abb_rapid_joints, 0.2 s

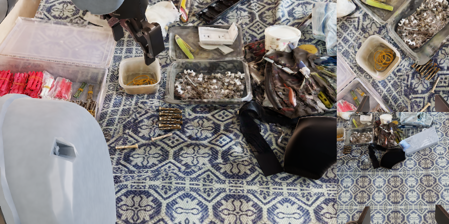R joints -71 -54 -111 -78 82 16, 375 -305 470, 47 1 -88, 1 -100 -1, 88. L joints -92 -133 -61 -72 88 42, 782 83 164, 6 -4 -100, -70 -71 -1, 88. Camera 158 -8 769, 62 3 -79, 3 -100 -1
T_ROB_R: MoveAbsJ [-71.3,-53.9,-110.8,-78.2,82.1,16.2], vmax, fine, tool0;
T_ROB_R: g_MoveTo 87.6;
T_ROB_L: MoveAbsJ [-91.5,-133.4,-61.4,-71.8,87.7,42.4], vmax, fine, tool0;
T_ROB_L: g_MoveTo 87.6;

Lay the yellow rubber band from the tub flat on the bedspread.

T_ROB_L: MoveAbsJ [-92.5,-147.8,-46.0,-75.8,89.8,46.6], vmax, fine, tool0;
